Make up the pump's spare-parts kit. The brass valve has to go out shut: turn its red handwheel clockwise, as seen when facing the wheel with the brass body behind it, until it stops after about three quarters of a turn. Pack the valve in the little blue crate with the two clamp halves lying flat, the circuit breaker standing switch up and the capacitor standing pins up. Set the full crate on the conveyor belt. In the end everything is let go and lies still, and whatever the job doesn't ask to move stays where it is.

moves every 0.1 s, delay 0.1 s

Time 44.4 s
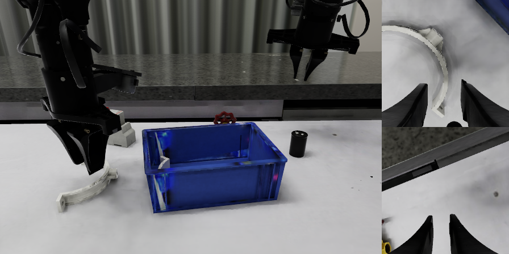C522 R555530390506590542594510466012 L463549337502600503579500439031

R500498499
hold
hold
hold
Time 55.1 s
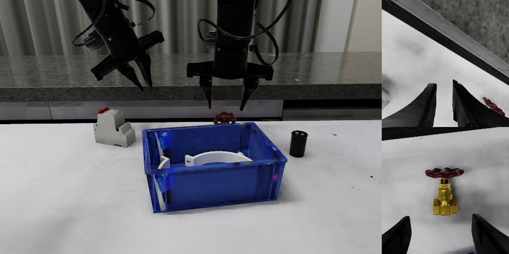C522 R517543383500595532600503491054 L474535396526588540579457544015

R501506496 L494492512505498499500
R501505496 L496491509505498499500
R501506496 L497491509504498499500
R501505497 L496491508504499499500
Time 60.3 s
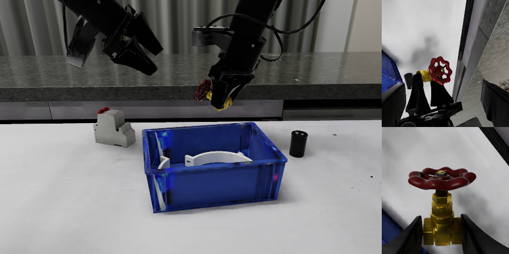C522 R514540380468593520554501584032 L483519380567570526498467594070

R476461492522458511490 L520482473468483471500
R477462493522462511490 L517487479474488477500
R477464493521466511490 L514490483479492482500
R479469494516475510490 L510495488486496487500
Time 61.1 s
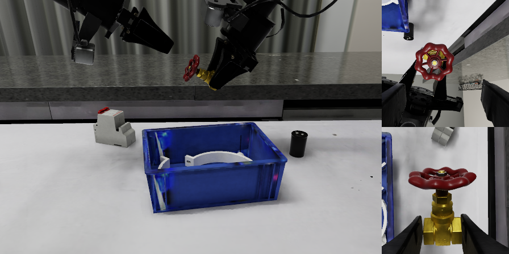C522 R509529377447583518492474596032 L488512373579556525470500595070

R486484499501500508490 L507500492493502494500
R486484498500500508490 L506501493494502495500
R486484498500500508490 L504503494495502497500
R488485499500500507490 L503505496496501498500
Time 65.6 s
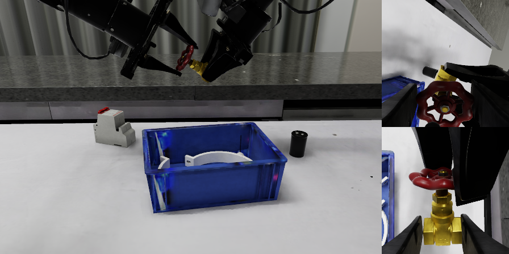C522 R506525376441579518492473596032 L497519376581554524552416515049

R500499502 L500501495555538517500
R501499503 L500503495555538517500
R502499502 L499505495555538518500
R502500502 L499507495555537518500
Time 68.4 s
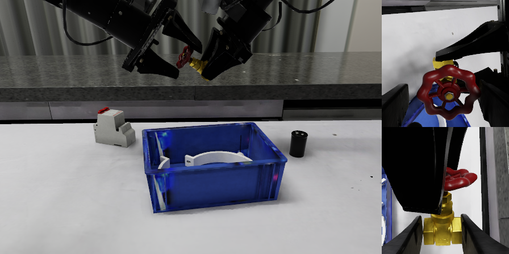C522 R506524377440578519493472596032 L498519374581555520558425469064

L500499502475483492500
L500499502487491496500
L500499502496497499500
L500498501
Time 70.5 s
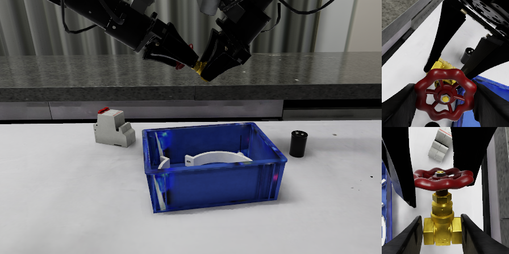C522 R505525377440578518494473596032 L498519374581555521535482408049

L501499499526517507500
L501499499523515506500
L501499499522515506500
L501499499515510504500
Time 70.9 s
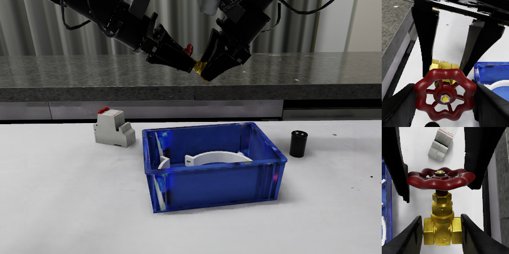C522 R505525377440578519494472596032 L498519374581554521519510402049

R500501498 L501499498512509503500
R500502496 L501500497510508503500
R500502497 L501500496510508504500
R500502497 L500500497509508504500
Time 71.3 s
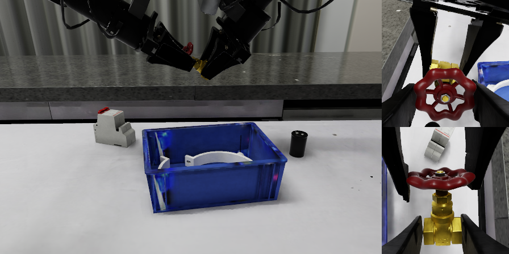C522 R505524378440578521494470595032 L498518375582553522518513402049

R500502497 L500500497509507503500
R500502497 L501500496509507503500
R500502498 L501501497509507503500
R500502498 L500500497507506503500
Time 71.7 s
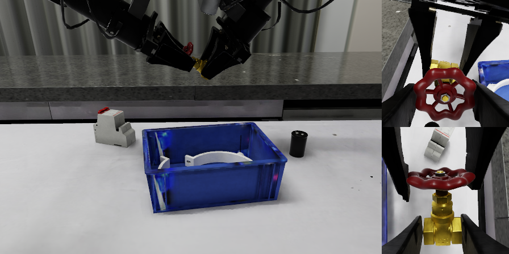C522 R505524378440578521494470595032 L498518375582553522516515403050

R499502498 L500500497506505502500
R500502498 L501500497504504502500
R500501498 L501500497503503502500
R500502498 L500500498
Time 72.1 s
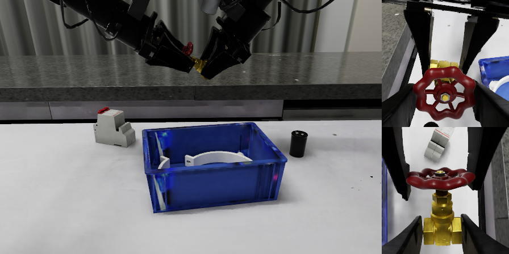C522 R505524378440577521494470595032 L498518375582553522513520403050

R500501498
R500502499
hold
hold
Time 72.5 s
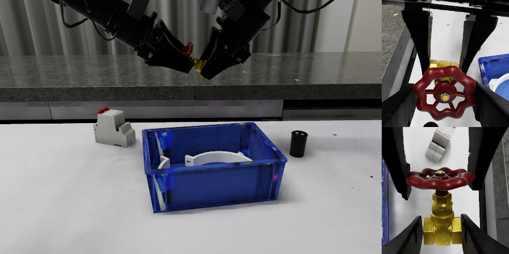C522 R505524377440577520494471595032 L498518375581554522512521403051

hold
hold
L500500500499500499518
L500499500499500499518
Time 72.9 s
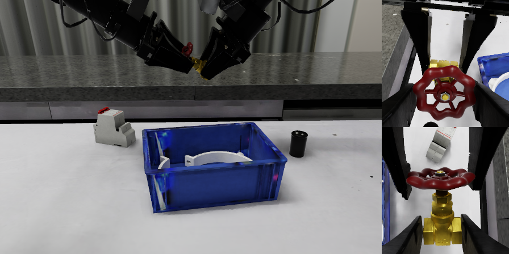C522 R505524377440578519494472596032 L498519374581555521509524403054

R500500503 L501499502495496497511
R499497509504502500490 L503498504490492495500
R499496509505502501490 L496494502490491495500
R498496507504502501490 L489491500490492496500
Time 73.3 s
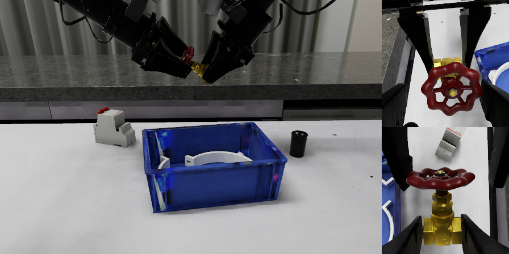C522 R506525375441579516492475596032 L498519374581556520503530405067

R498497505503501501490 L477492498483486498500
R498496502 L466495498474480501500
R498496500 L464504500465472503491
R499496500 L467511501461467505491
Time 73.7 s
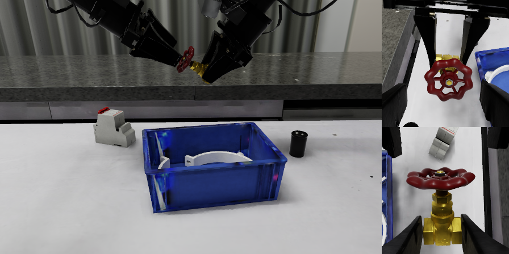C522 R506526377441579518494473596032 L491515373578558522514517403066

R498498496497503500490 L472515504461463505495
R497500493494507499490 L475515506463461505500
R495504484486517498490 L477516507466459505500
R495508477479525496490 L479519508468457505500
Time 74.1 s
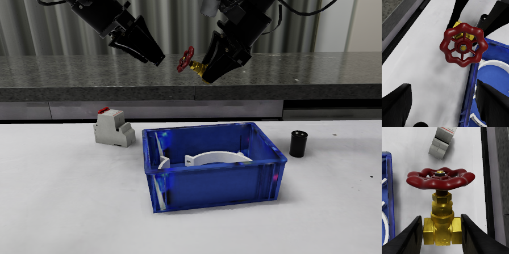C522 R506526376442579518498476597032 L483517374565572522547485413059

R494511470474533495490 L480522509470456504500
R494513467472538494490 L481524510472455504500
R495515465473542493490 L483526510474454504500
R496517464475543491490 L482526510476452505500
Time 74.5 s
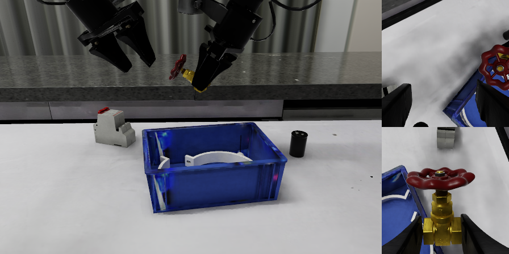C522 R502529365454588514538505592032 L475522376548584525582467454059

R498517464478544490490 L482526510479451505500
R499518465481545489490 L481525511482450505500
R500518465485545488490 L480524512485449505500
R502518466488545488490 L479524512488449505500
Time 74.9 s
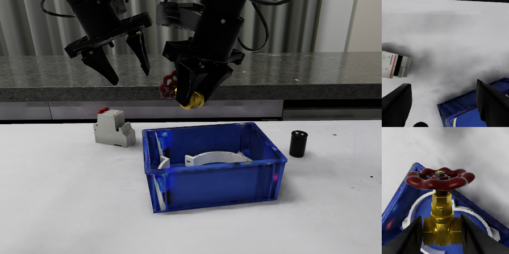C522 R499533354468594512574516566032 L472526377533591525594467498059

R503518469492543488490 L478524513491448505500
R504518472495541487490 L477523513493448505500
R507515480499532488490 L477522514496447505500
R510512487501524489490 L476522514498447505500
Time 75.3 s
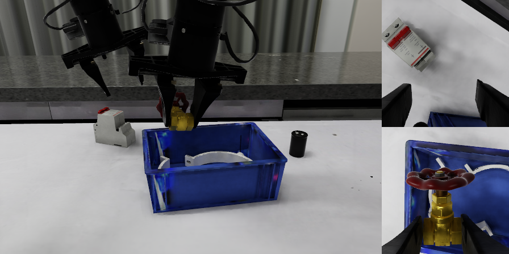C522 R495537340485598513598513518032 L467532378513596526580474554059

R513509496502513491490 L477520513501451505500
R514506502502506492490 L478518512503456505500
R515505505503501492490 L480514511504466506500
R515505506503499492490 L482512511504474506500
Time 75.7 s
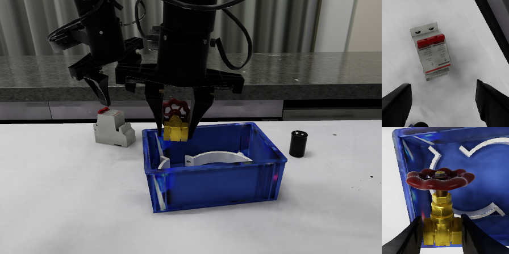C522 R494538338488598515599511507032 L463537380499596527549477584059

R515505506503499492490 L485509509504483506500
R514505506502499492490 L486506508504489505500
R512505505502499493490 L487505507503493505500
R509504503501500495490 L488505507503494506500
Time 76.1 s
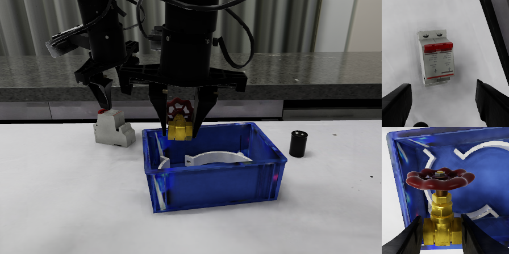C522 R496538338491598516599508507032 L463538380496596528541477588059

R505504502501500497490 L488505507503494506500
R503504501 L488505507503494505500
R501503500 L489504506503495505500
R500502500 L492502505503497504500
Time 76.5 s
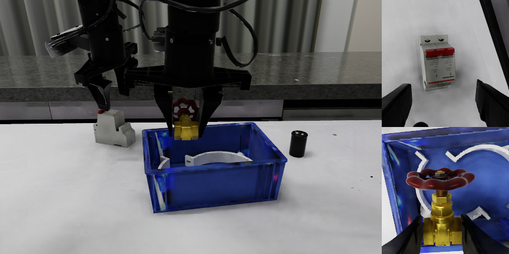C522 R498538339494598517600505508032 L461538381492596528539477589059

L495502504502499502500
L498502502
L499502501
hold
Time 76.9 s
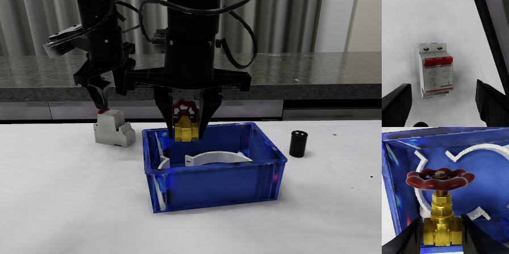C522 R498539339494598517600504508032 L460538382490595530538476589059

hold
hold
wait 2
R502504500501497500490
R504508500501494499490
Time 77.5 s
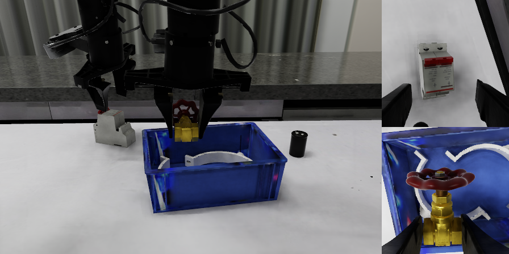C522 R498539339495598517600504508032 L460539382490595530538476589059

R503519500501494500490
R501526503502496501490
R499531504502498501490
R499533505
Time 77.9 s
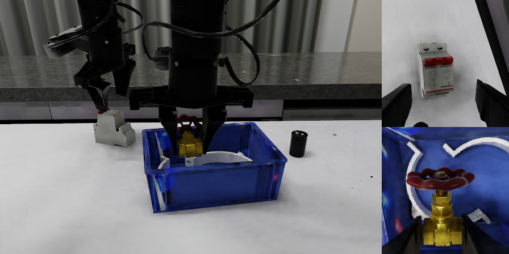C522 R499545338495599516599503512032 L460539382490595530538476589059

R499530505
R499525504
R498520504
R498516503
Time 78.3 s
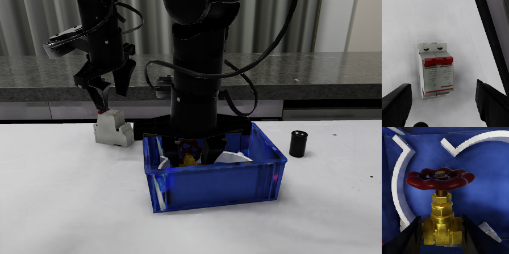C522 R499556338495599516599502513032 L460539382490595530538476589059

R498510503
R499505502
R499502502
R499501502
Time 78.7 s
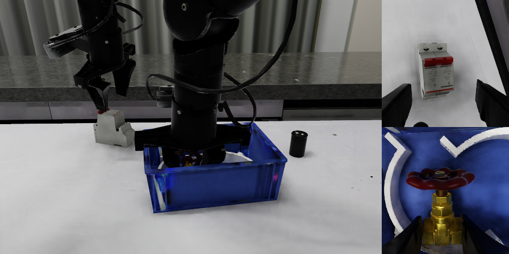C522 R499558338495598517599503513032 L460539382490595530538476589059

R499501502
R499500502
hold
hold
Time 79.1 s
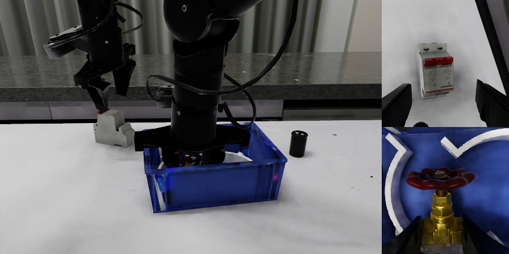C522 R499558339495598517599503513032 L460539382490595530538476589059

R500500501501500501514
R500500500500500501507
R500500501500500501505
hold
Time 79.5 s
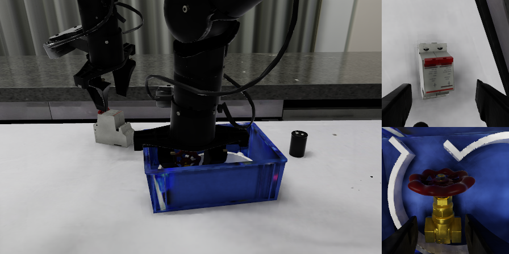C522 R499558339494598518599504513039 L460539382490595530538476589059

hold
hold
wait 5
R500492499
R501484499
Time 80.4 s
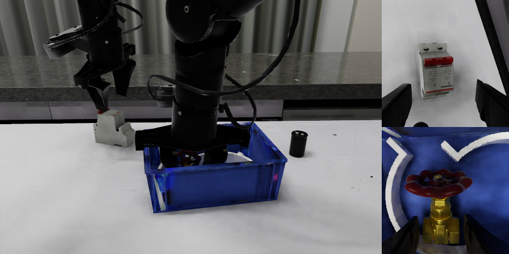C522 R499558339494598518599504513039 L460539382490595530538476589059

R501468498
R501454499
R513444505499500498513
R526441511498500497513
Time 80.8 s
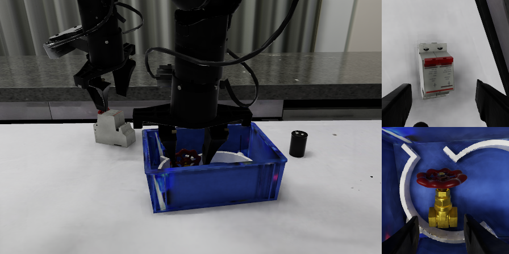C522 R499546340493598518599505514045 L460539382490595530538476589059

R547461521497500496507
R562482529496500495500
R570499534495500496500
R572506535495500496500
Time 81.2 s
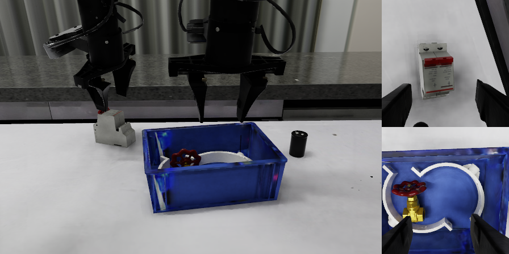C522 R514535348496599517599502513051 L460539382490595530538476589059

R570509535496499497500
R569512535496498498500
R561516531496498498500
R554520528496498499500
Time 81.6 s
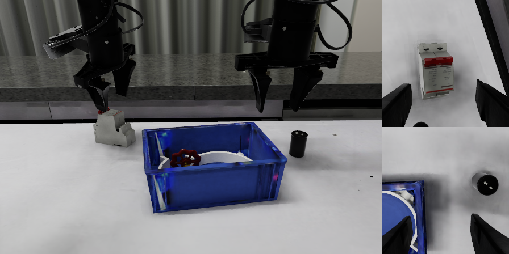C522 R538537360498599514599500513051 L460539382490595530538476589059

R534524517495498499500
R518525508494498499500
R504517502495498500500
R498509500497499500500
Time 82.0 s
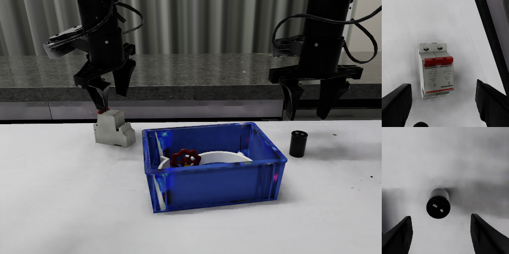C522 R551544366499599510599499513051 L460539382490595530538476589059

R496503499
R496501499
R495501499
R495501499
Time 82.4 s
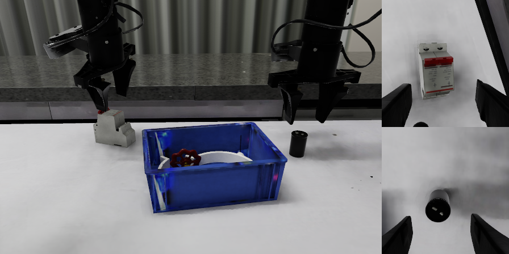C522 R551545367499600510599500514051 L460539382490595530538476589059

R497502498
R498502498
R498501498
R499500498
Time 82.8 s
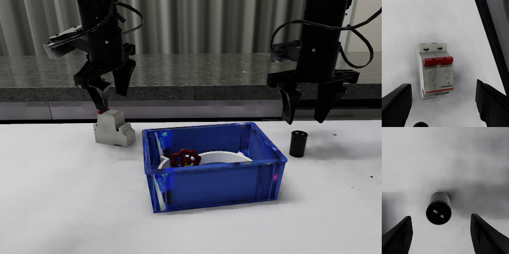C522 R551545367499600510599500514051 L460539382490595530538476589059

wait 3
R499507499
R498514498
R498521499
R499525501
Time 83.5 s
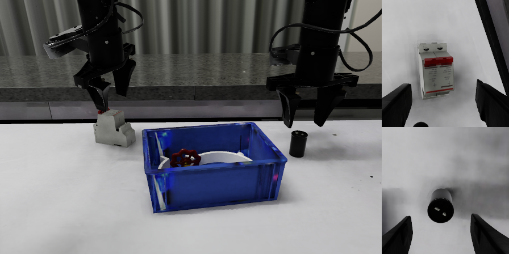C522 R550547366499600508599500515051 L460539382490595530538476589059

R499524503
R500523503
R500516503
R500509502
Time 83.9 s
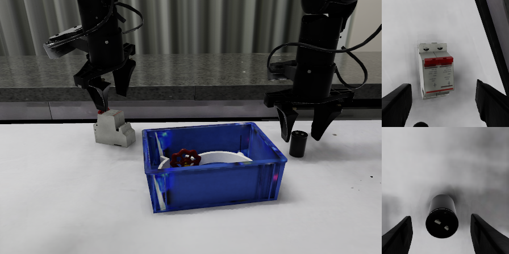C522 R550555366499600508599500515051 L460539382490595530538476589059

R500505502
R500503501
R500503501
R500503501
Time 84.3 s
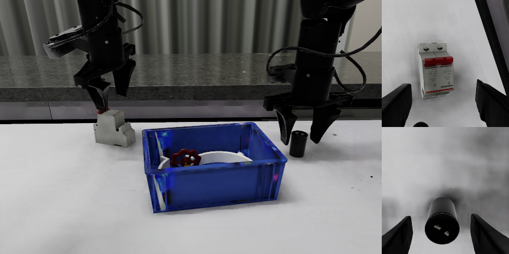C522 R550555366499600508599500514051 L460539382490595530538476589059

R500503501501500500460
R500502500501499500460
R500501500500499500463
R500500500500500500473
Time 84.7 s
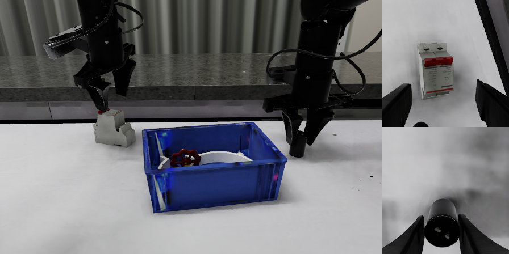C522 R550556366499600508599500514028 L460539382490595530538476589059

R500500500500500500473
R500500500500500500473
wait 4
R500492500
R501485499
R501468499
R501452499502500501490
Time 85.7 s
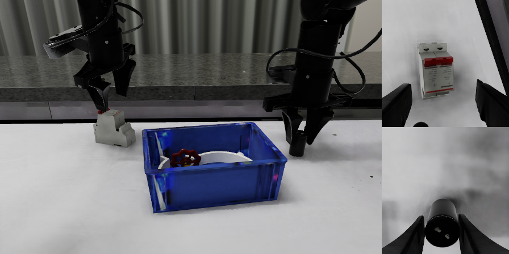C522 R550555366499600509599500514028 L460539382490595530538476589059

R496433493507500502490
R490421488512499503490
R473437473509500503490
R457459458503500503490
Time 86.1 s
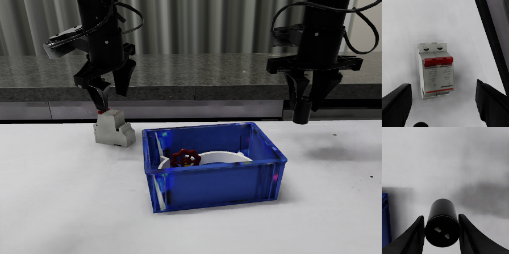C522 R548536365497599516599501515028 L460539382490595530538476589059

R446489448496501502490
R444507446492500500490
R450515451492501499490
R455516457492501498490
